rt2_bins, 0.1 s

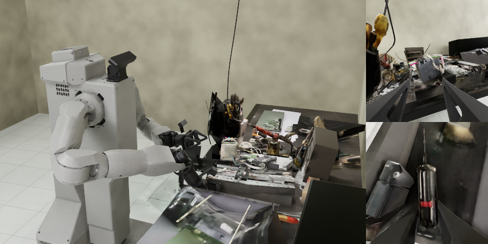R 611 -190 21, 57 12 -82, 35 -93 10, 33. L 456 156 127, 96 -18 22, -16 -98 -11, 63. Base. Camera 1118 -1645 920, -37 87 -34, 92 39 0

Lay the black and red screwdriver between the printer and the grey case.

0 129 128 129 128 128 128 255 128 128 128 128 128 128 73 128 128 128
